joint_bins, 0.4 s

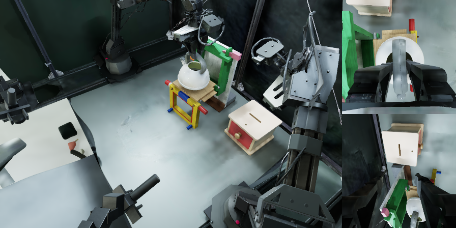R joints -53 -39 13 1 89 -52, 177 -333 353, 35 29 -89, -93 5 -36, 45. L joints 20 18 -38 -6 92 12, 149 3 309, 1 -32 -95, -100 -9 2, 19. Camera -311 -529 794, 35 55 -76, 84 -55 -1

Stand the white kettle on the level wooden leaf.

127 127 129 128 127 127 191 128 129 126 128 130 127 0
